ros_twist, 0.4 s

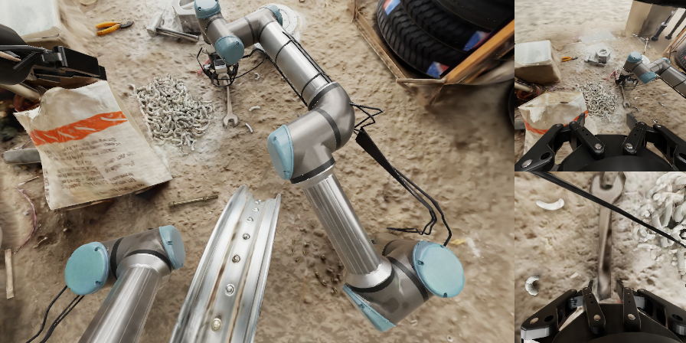R 713 155 3, 1 2 -100, -18 98 2, 50. L 372 336 426, 50 -1 -87, 1 -100 1, 88. Camera 91 -7 734, 27 3 -96, 0 -100 -3

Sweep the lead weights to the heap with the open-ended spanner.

right_twist: {linear: {x: -0.005, y: -0.003, z: 0.008}, angular: {x: 0.00, y: 0.00, z: 0.00}}
right_gripper: {position: 0.041}
left_twist: {linear: {x: 0.000, y: 0.000, z: 0.000}, angular: {x: 0.00, y: 0.00, z: 0.00}}
left_gripper: {position: 0.088}
